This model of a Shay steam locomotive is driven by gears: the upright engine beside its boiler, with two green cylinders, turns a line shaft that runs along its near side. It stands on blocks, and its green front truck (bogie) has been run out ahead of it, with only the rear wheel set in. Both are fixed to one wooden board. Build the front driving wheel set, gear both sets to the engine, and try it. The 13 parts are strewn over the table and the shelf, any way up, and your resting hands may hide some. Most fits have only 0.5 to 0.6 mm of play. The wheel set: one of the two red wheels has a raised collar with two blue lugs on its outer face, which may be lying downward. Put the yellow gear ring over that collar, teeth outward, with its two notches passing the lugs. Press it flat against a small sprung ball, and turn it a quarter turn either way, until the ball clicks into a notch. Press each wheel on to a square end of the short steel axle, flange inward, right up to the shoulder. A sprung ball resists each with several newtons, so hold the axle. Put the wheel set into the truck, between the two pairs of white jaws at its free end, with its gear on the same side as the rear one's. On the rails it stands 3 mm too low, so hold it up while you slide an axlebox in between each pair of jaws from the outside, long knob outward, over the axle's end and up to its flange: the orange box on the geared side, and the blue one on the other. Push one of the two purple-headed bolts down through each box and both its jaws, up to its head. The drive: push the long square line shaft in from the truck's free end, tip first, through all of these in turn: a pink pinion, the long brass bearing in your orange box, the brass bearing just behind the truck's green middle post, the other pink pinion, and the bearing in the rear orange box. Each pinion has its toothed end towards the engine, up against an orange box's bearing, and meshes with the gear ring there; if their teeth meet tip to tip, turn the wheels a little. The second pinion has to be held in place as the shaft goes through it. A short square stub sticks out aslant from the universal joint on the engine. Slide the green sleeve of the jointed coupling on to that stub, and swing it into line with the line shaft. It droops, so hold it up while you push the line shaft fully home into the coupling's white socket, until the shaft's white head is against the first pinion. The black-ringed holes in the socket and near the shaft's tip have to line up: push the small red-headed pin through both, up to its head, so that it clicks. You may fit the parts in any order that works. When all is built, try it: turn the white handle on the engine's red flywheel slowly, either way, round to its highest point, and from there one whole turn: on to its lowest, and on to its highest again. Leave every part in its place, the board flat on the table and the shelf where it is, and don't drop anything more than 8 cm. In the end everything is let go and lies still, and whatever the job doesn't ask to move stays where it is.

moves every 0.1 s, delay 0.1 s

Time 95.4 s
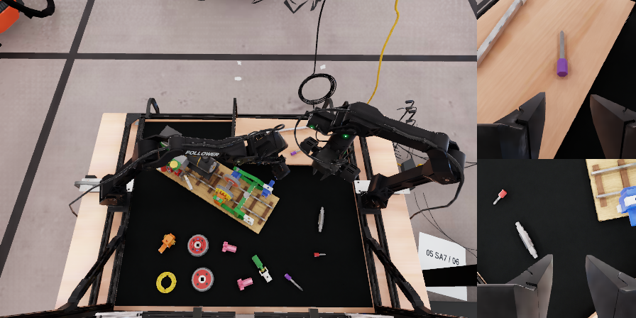C566 R559711329477590463425507566024 L540740363566568533544500410032

L503505501
L502504502
L503504501
L503505502
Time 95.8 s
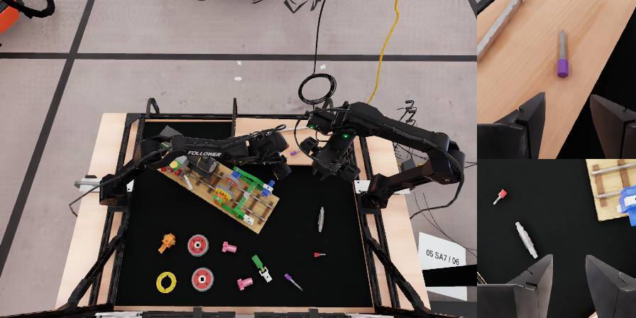C566 R559711329477590463425508566024 L541741363566568533545500411032

L503504501
L503504501
L503504501
L502503500
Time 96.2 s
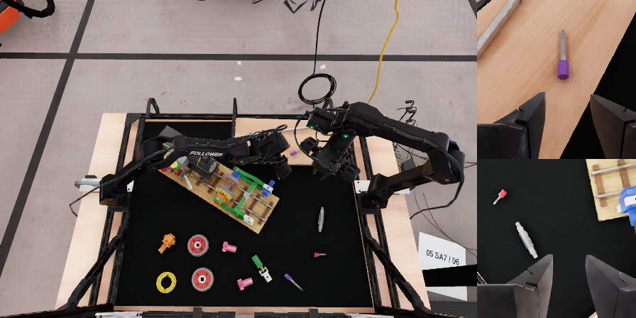C566 R559711329477590463425508566024 L542743364566568533545499411032

hold
hold
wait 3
L504504502
L509507505501500500500
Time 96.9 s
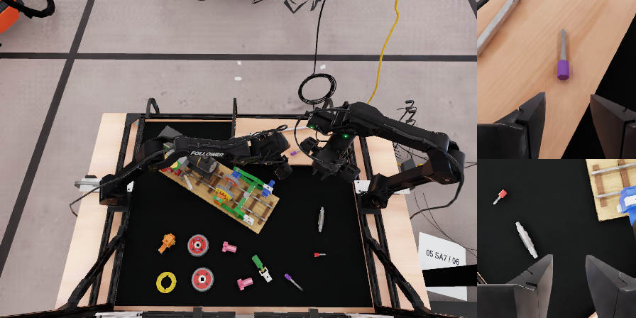C566 R559712329477590463425508566024 L542744364566568533545499411032

L510509506502501500500
L509507505
L508509505501500499500
L510508506
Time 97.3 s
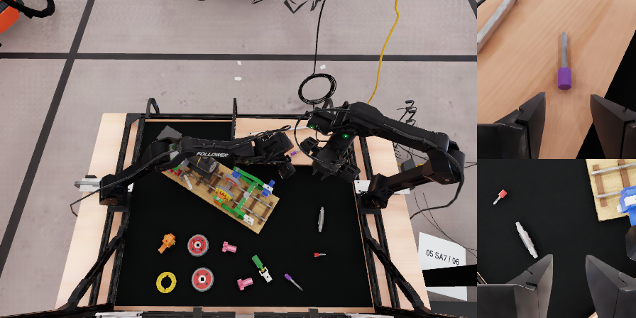C566 R559712329477590463425508566024 L546747366566567534544501410032

L510510506
L508509505501500500500
L508507504
L508507504
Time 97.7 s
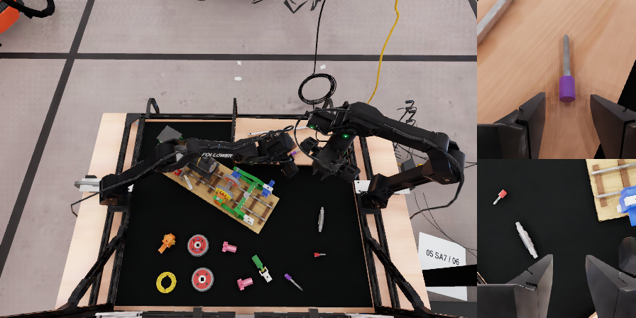C566 R559712329477590463425508566024 L549751368567566534545501411032

L508506504
L504504503
L502501500
hold
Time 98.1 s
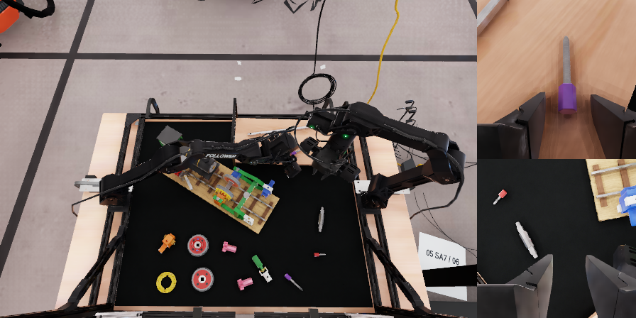C566 R559712329477590463425508566024 L552753369567566534545501411032

L500500500500500500474
L499500500500500500474
L500500500500500500485
L500501500500500500495
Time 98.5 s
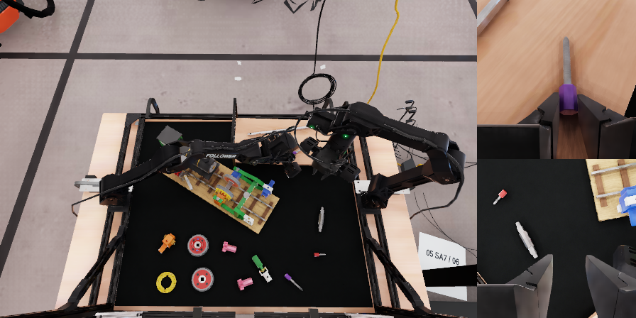C566 R559712329477590463425508566024 L552753369567566534545501411012

L500501500500500500495
L499500500500500500495
hold
hold
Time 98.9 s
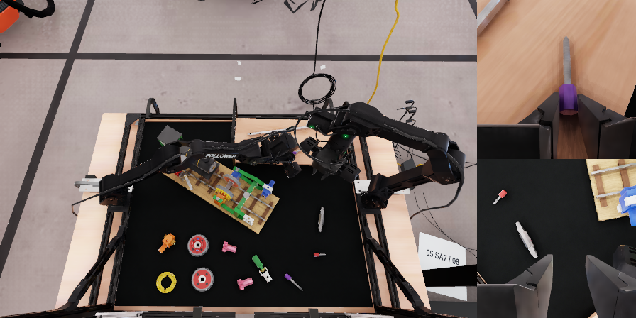C566 R559712329477590463425508566024 L552753369567566534545501411012

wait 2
L500495500
L501487499
L500485500
L500488500
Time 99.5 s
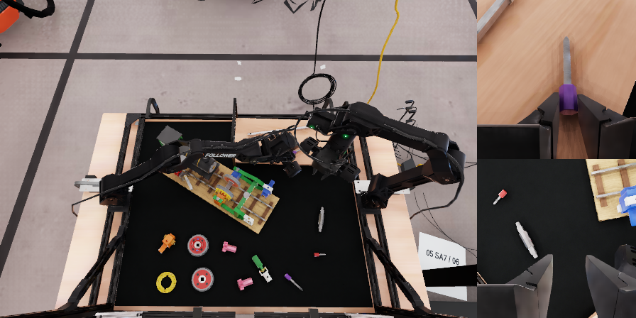C566 R559712329477590463425508566024 L552751369567566534545501411012

L500490500
L500487500
L500484500
L500488500
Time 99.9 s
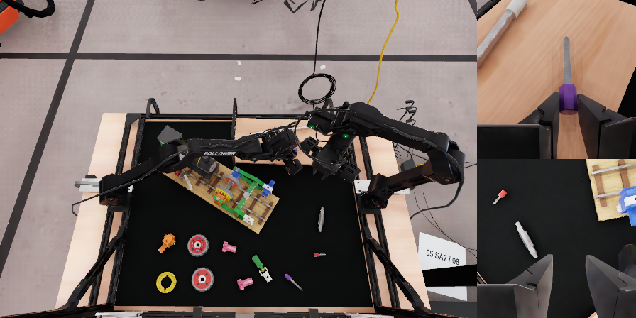C566 R559711329477590463425507566024 L552746369567566534545501411012

L500495500
hold
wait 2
L498497496494497497490
L495495492487493495490
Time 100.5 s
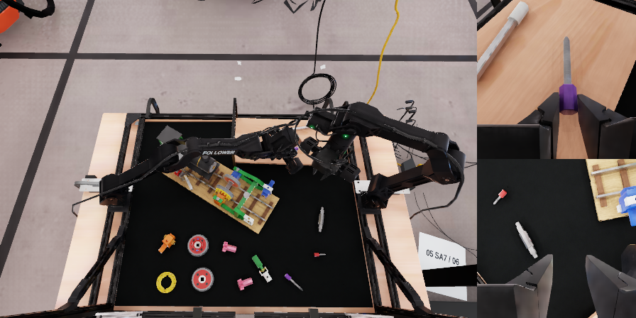C566 R559711329477590463425507566024 L551743369567566534546500411012

L493495489483490495490
L493494490483490495490
L493495488484491495490
L493495490484490495490
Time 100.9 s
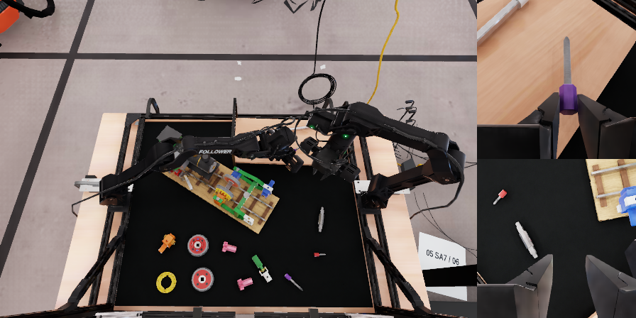C566 R559711329477590463425507566024 L549741365567568529556479420012

L493495489483490495490
L493494489483490495490
L492495489483490496490
L492496490483490496490
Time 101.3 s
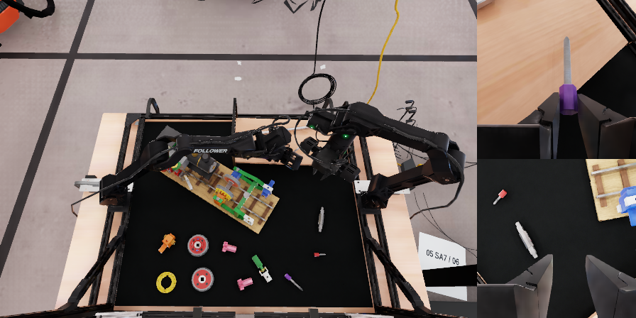C566 R559711329477590463425507566024 L546739361567570522566457438012

L493496490484490497490
L493494490484490497490
L493495489483489497490
L493494489483489497490
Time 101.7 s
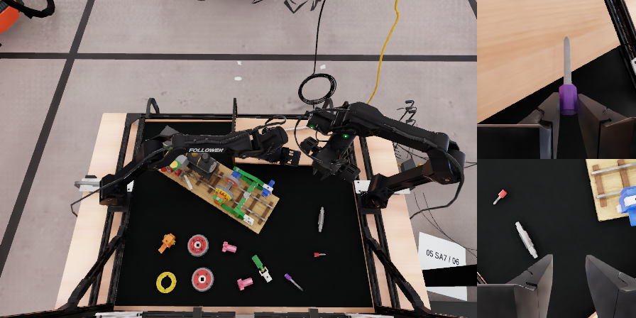C566 R559711329477590463425507566024 L543737356567572517572443460012

L493495489483489498490
L492494490484489498490
L492495489483489498490
L493495489483489499490
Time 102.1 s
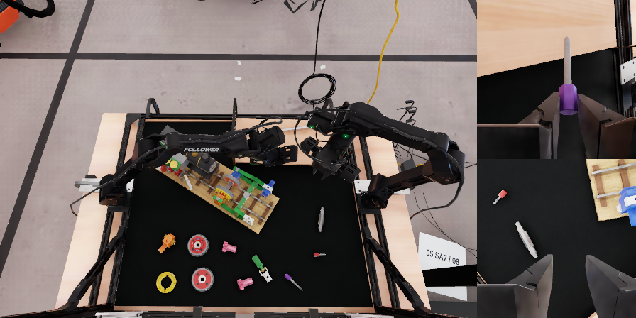C566 R559711329477590463425508566024 L540734352567574512574435486012

L493496489483489499490
L493495489484489499490
L493495489484489499490
L493495490484489500490
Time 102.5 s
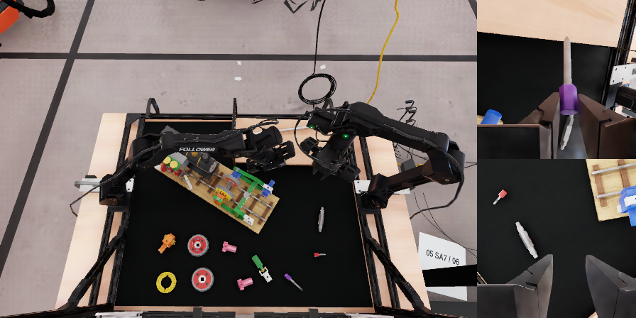C566 R559711329477590463425508566024 L537732348566575506574434513012

L493495489483489500490
L493495489483489500490
L492495490484489501490
L492495490484488501490
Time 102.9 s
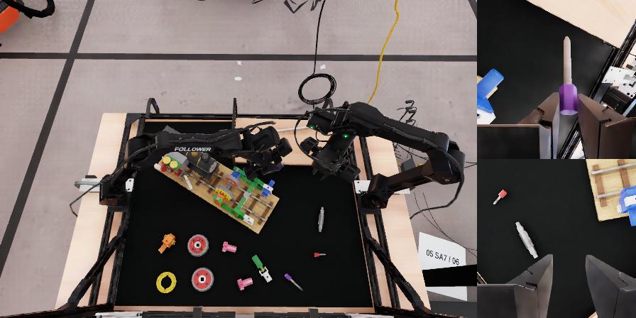C566 R559711329477590463425508566024 L535730344565576500570440539012

L493496489484488502490
L493495488483489502490
L493493489484489502490
L493495490484488502490
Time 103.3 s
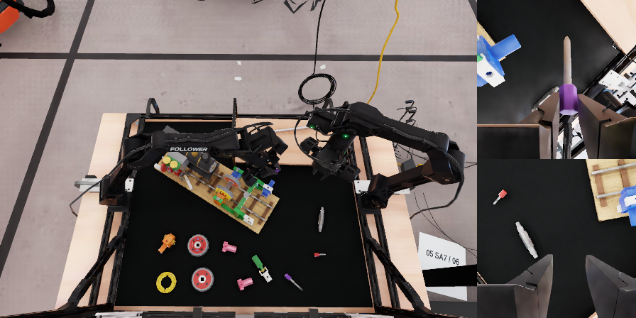C566 R559711329477590463425508566024 L532727340563577494563453562012

L495497494490492501490
L496498494491494501490
L495497494491493502490
L495496493490492502490
